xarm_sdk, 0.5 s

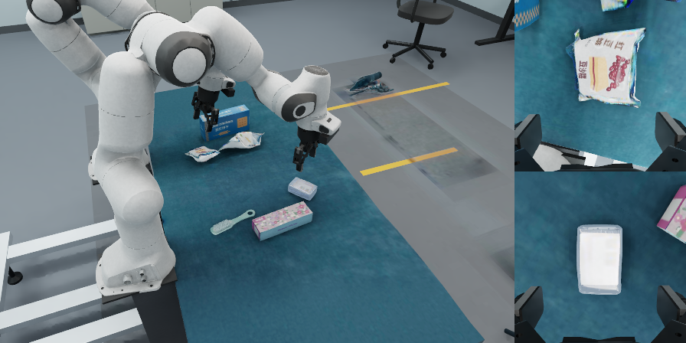R 551 -135 141, 0 0 -100, -81 -58 0, 85. L 281 175 160, -26 2 -97, 24 -97 -8, 85. Camera 49 -974 934, 28 70 -66, 93 -36 1
right.set_servo_cartesian([551.3, -135.5, 141.3, -179.7, -0.1, -54.4])
right.set_gripper_position(847)
left.set_servo_cartesian([280.7, 175.3, 160.5, -175.1, 14.1, 15.1])
left.set_gripper_position(849)

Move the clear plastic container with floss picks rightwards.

finish()
